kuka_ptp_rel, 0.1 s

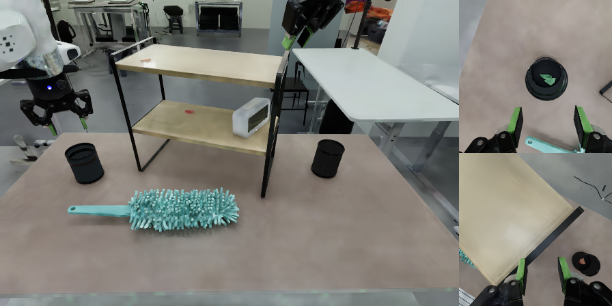R joints 16 -19 5 -112 7 120 -10, 509 -172 543, 39 23 -89, 52 -85 1, 42. L joints -18 -17 12 -134 13 127 -40, 502 386 324, 19 10 -98, 49 -87 0, 65. Camera -74 -9 674, 80 -3 -60, -3 -100 2

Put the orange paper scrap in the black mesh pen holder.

R: PTP_REL {A1 0.15, A2 0.64, A3 0.28, A4 0.78, A5 -0.03, A6 -0.12, A7 0.01}
R: GRIP(43.2)
